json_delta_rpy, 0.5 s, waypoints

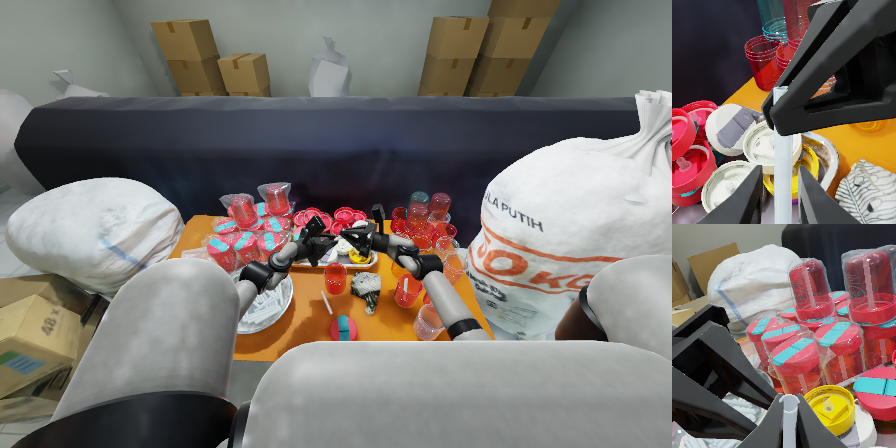R 530 43 226, 34 94 0, 90 -32 -30, 6. L 520 74 205, 54 -79 -28, -84 -51 -17, 18. Base. Camera 63 60 721, 72 1 -70, 0 -100 -1

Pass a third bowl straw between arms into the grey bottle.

{"right": {"position": {"x": -57.3, "y": -86.1, "z": -4.5}, "rotation": {"roll": -8.3, "pitch": -3.0, "yaw": -0.4}, "grip": 0.00}, "left": {"position": {"x": -31.2, "y": 48.3, "z": 29.3}, "rotation": {"roll": 0.3, "pitch": 0.1, "yaw": 0.2}}, "base": {"forward": 0.0, "left": 0.0, "turn_left": 0.1}}
